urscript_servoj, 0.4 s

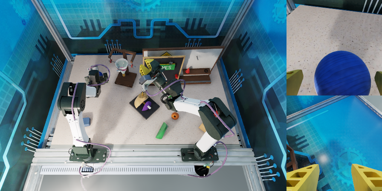R joints 36 94 48 71 -8 -66, 366 -9 355, 64 65 41, -1 -52 85, 41. L joints 0 120 57 32 -14 -9, 521 322 53, 85 20 -49, 23 -97 0, 93. Camera -158 -4 961, 50 0 -87, -1 -100 -1
servoj([0.6228, 1.6480, 0.8387, 1.2430, -0.1413, -1.1523]) # right
rq_move(142) # right
servoj([0.0059, 2.0875, 1.0006, 0.5552, -0.2364, -0.1485]) # left
rq_move(1) # left

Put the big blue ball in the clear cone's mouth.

rq_move(140) # right
servoj([0.0110, 2.1138, 1.0109, 0.5672, -0.2069, -0.1230]) # left
rq_move(0) # left
